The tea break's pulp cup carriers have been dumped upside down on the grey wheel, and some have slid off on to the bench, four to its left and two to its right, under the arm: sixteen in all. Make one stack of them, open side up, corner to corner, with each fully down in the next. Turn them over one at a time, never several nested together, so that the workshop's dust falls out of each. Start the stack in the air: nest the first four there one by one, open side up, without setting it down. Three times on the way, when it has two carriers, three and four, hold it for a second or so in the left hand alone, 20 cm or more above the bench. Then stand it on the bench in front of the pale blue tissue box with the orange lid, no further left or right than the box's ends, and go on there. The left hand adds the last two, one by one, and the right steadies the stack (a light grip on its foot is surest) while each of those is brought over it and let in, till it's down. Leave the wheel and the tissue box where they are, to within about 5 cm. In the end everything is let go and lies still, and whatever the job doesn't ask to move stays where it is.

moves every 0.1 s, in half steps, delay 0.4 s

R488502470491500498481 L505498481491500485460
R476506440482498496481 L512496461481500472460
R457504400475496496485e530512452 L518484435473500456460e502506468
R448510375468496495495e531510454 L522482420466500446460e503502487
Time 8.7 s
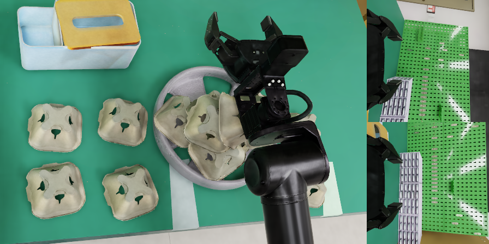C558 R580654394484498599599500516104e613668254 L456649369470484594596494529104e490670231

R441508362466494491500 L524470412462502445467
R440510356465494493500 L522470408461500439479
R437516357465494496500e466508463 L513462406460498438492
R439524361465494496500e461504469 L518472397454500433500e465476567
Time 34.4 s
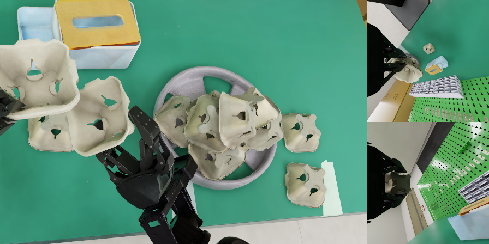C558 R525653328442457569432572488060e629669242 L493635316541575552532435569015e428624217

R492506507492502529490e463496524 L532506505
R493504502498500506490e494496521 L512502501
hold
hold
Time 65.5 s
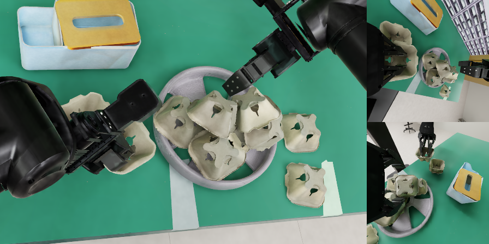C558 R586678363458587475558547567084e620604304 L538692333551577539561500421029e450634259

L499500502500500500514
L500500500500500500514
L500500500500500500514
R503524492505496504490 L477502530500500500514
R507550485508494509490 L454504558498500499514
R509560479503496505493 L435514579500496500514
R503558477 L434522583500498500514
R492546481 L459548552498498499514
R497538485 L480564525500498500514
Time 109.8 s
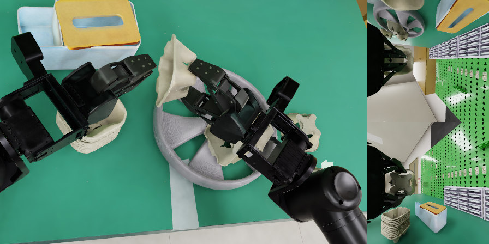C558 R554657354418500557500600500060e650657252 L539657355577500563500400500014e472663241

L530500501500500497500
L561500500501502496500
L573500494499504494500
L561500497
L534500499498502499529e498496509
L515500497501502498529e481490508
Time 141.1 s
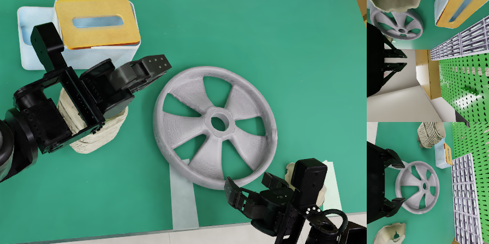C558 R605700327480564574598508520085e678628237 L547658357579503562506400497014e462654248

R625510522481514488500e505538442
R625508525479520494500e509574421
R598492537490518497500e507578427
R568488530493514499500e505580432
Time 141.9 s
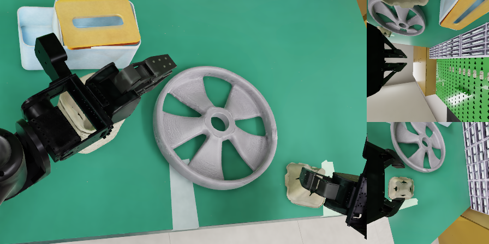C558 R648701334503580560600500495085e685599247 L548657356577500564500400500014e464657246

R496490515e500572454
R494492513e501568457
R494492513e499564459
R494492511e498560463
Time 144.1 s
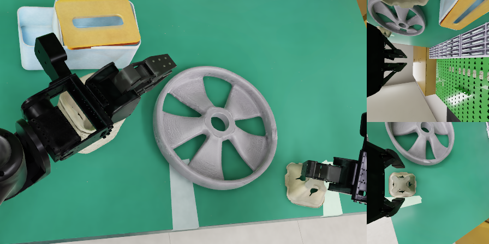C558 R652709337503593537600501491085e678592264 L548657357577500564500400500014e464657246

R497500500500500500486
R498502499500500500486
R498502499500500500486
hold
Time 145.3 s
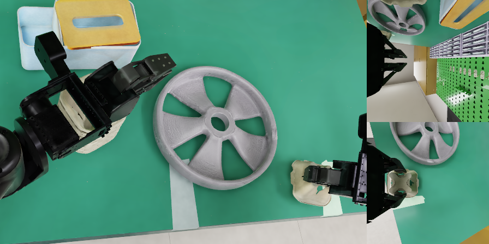C558 R651706334501594534600503491062e680594261 L548657357578499563500400499014e464656247

R379440527507502559490 L502500501500506500500
R379448522505500558490 L502498504500506500500
R375448524507500559490 L502498504500508500500
R374452521507502559490 L500498503501508498500
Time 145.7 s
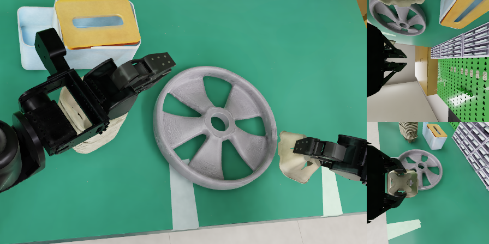C558 R629687341466585540591540491062e682596255 L548657357579500561500400500014e464655249

R376456519505500558490 L499498504501506498500
R374456518504498559490 L502500504500506500500
R377460520504500557490e456532569 L502498504500508500500
R381464518505500555490e451548566 L500496503500508500500
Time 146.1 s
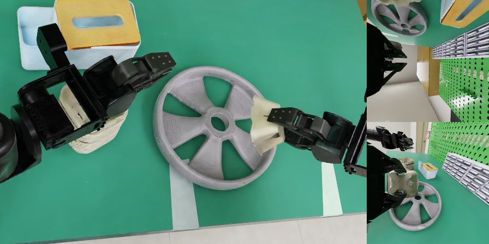C558 R603674347433559546563577493062e679594262 L548657358582500558500400500014e464653251

R394468516503500551490 L499498504500506500500
R403476513502500542490 L500498503501508498500
R445490508500500523490
R481504498e493520505
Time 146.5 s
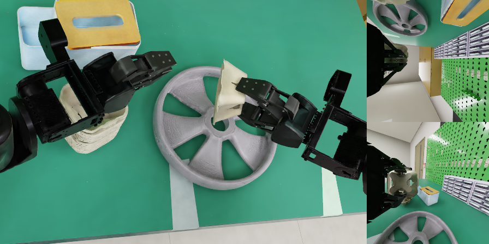C558 R577661353415522548524597498062e671596275 L548657358584500554500400500014e464652254

R505504504e505512494
R506502502
hold
hold
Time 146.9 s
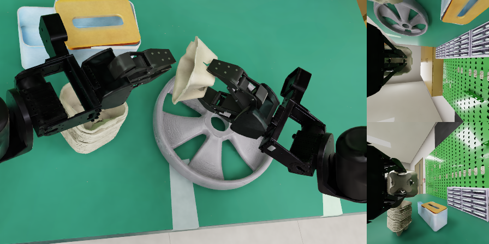C558 R562656355412500548500600500062e663603284 L548657359586500552500400500014e464650256

hold
hold
hold
hold
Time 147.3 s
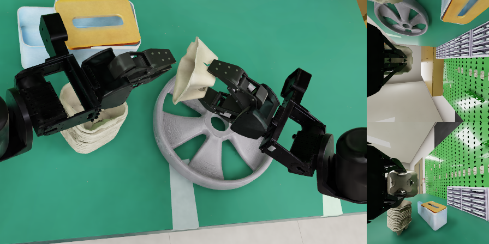C558 R562657355413500549500600499062e663604284 L548657359586500551500400500014e465650256

L534500496498498499500
L567500489
L574502480498500496500
L559504483
L529506492500500497529
Re506516492 L511504496501500498529
R500500500500500500524e507518491 L500504500500500500521
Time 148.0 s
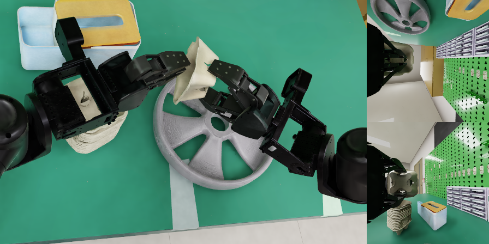C558 R562657355413500549500600499062e664604283 L556656358585499552499400500014e468652256

R500502500500500500524 L498502499499500502517
R523506493504500495538 L478506503504502508517
R547508489508500493525 L459508506510506516517
R524540479523502475515 L463516512522514537517
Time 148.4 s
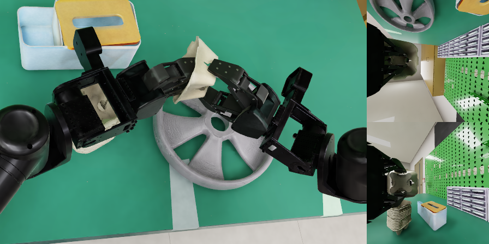C558 R562657355413500549500600500063e664605282 L562657357585498552497400500025e471654256

R486572469536504454505 L481520511531522555517
R449586455541502448500e485540506 L494516511536526561517
R437594451542500447500e470554519 L500516510539526564517
R430596453541502448500 L504516508539528564517
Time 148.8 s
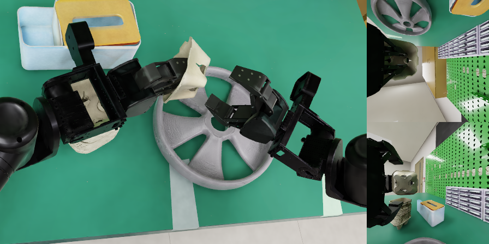C558 R568659354413502549506600506102e666606280 L558659357587503548507400494025e468651258

R427600453542502447500 L508516506539528564517
R424602451543502445500 L509514507541528565517
R426604455545502443500 L513516503539530564517
R426600455543502445500e387570531 L512516504539530564517
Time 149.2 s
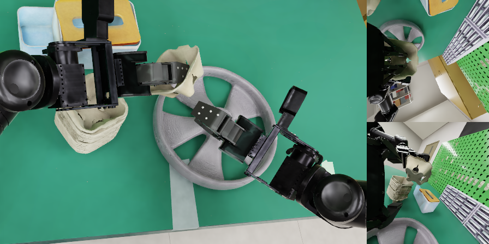C558 R560676348419519555544582536104e662612283 L556665358587532536545418465025e465638268

R427596458541502448500e388572516 L512516504537528562517
R437586463536502454500 L512514501534524554517e533464529
R440574466534502460500 L510512500529522548517e533472523
R465542480518502481500 L507506501515512527517
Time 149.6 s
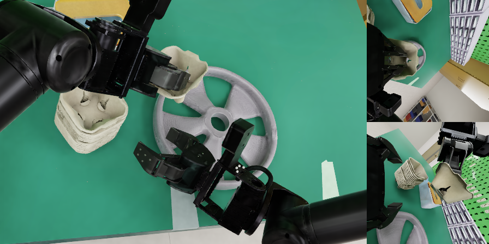C558 R546696340431530566572541556104e642623293 L557670359572561533565459436026e468627277

R483514486 L506498499505504507517
L496500502502500501517
L496502502502500501517
L500500500500500500517
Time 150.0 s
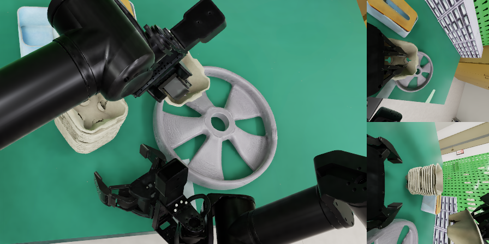C558 R535711334442533574579501561104e623632295 L559674360552576538561497421026e473620282

L500498500500500500517
L499500502500500500517
L499500502500500500517
L499500502500500500517
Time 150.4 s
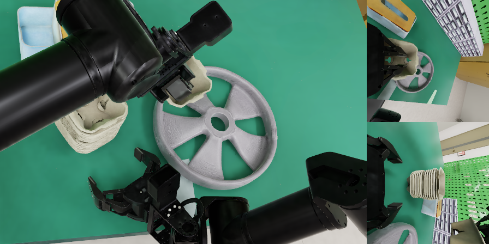C558 R534712333442533574579500562104e621634295 L559674360551577538560500420026e474619283

L500500500500500500517
L500500500500500500517
R483510525 L500500500500500500517
R466520547 L500500500500500500517
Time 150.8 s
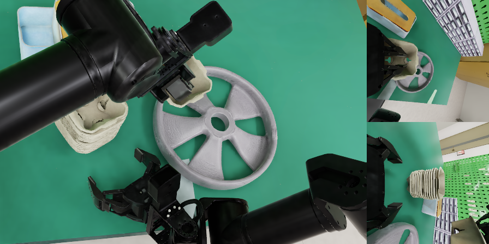C558 R534712333442533575579501561104e621634294 L559674359551577538560500420026e474619283

R455520554 L500500500500500500517
R456520549 L500500500500500500517
R466518540e480530480 L500500500500500500517
R472514532e488530480 L500500500500500500517
R488508519499502502468 L500500500500500500517
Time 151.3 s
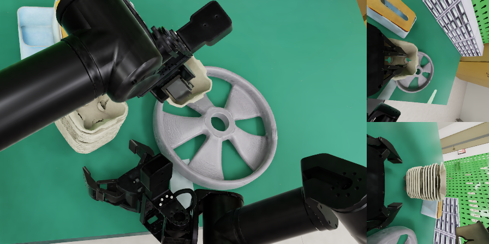C558 R530715340443533575580501561104e618636294 L559674360551577538560499420026e474619283

R496502505500502500468 L500500500500500500517
R495500496500500500475 L463502492500500500517
R495500496500500500491 L426502480500500500517
R495500496500498500491 L390508472500498500517
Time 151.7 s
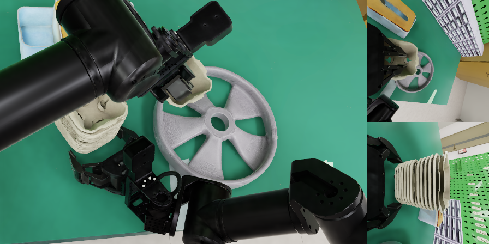C558 R524718348442532575579500561101e614641291 L559674360551577538560499420026e473619282

R495500496500498500491e511510493 L379510463500500497517
R497500498e512510491 L379520466498500499517
L389530469498500499517
L433550475498500499517
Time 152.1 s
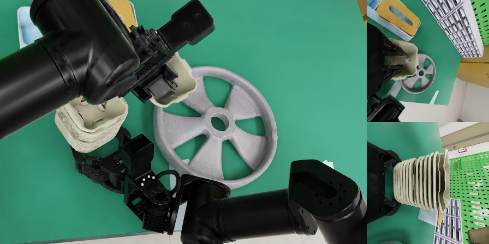C558 R524718348443532576580500560082e613642290 L549673357551577539560500420026e466619279

L462570483499500502517
L491566485497502500517
L495556491496500499517
L498530496497500500487
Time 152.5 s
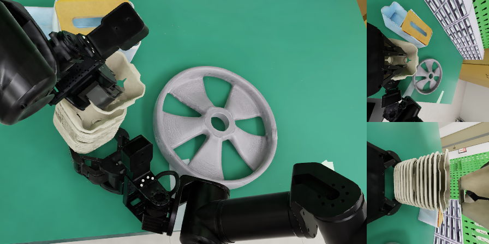C558 R524718348443532575580500560082e614643289 L527677352552576539560500420026e449619268

Re511508493 L501514496497500500487
Re511508493 L502504497500500500489e502512497
Le501510496
L504502495
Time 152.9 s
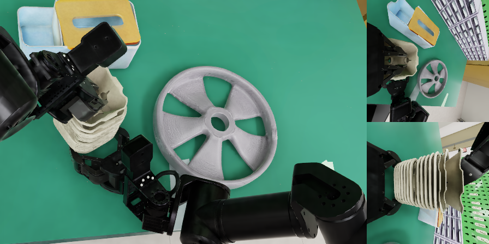C558 R524718348443532575580500561082e615643289 L524687351553576539560499420025e448622265

L500500500
L500500500
hold
hold
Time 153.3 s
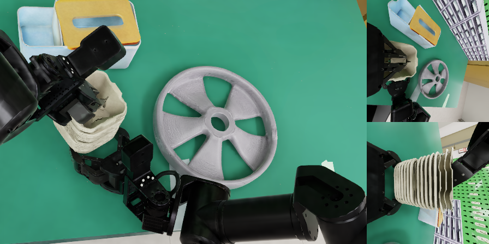C558 R524718348443532575580500561081e616644289 L523689351552576539560499420014e448623264

hold
R500500500500500500524 L500476500
R500500500500500500524 L500450500
R520490475500500500518 L493418499
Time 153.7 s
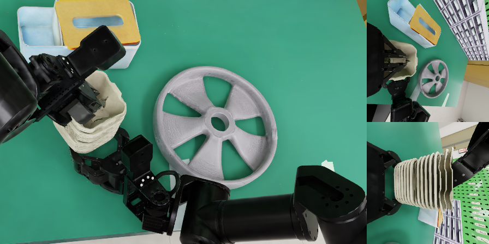C558 R524718348443532575580500561081e616644289 L523689350553576538560499420014e448623264

R541480448500500500506 L484402498
R561464426 L469400488503500500540
R568448414e595466499 L456406475503500500540
R551428436e587458502 L453422473503498500540
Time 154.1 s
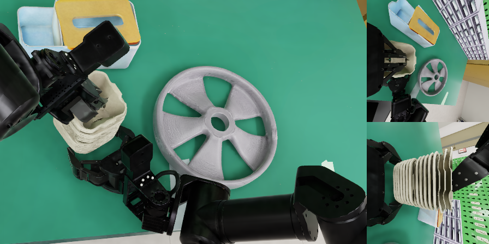C558 R524718347443532575580500561101e618643289 L524683349553577537560498420014e447621264

R536414464 L459432475503500500540
R511438489 L476462486502500501540
R504478498 L490484497502500501535
L500496500500500500520
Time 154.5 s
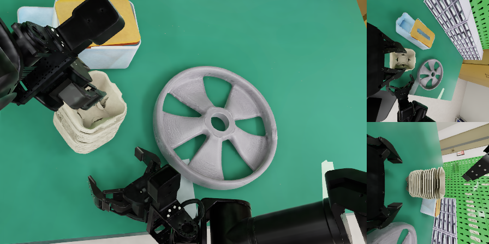C558 R535710332443532575579500561104e631638290 L517665345553576537560498420049e441613261

L500498500500500500509e503510500
Le503510500
hold
hold
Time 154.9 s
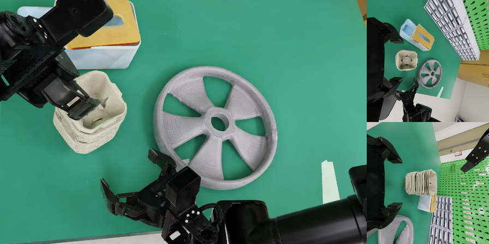C558 R538700329442532575579501561104e638632291 L513659343552576538560499420098e437610257

hold
hold
hold
hold
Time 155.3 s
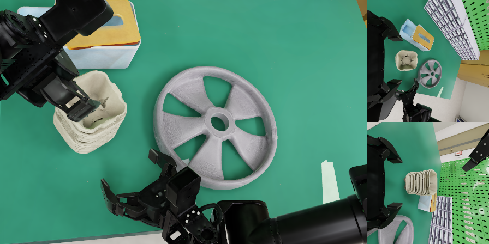C558 R538700329442532575579500561104e638632291 L513658343552576538560499420103e438611257

hold
hold
hold
hold
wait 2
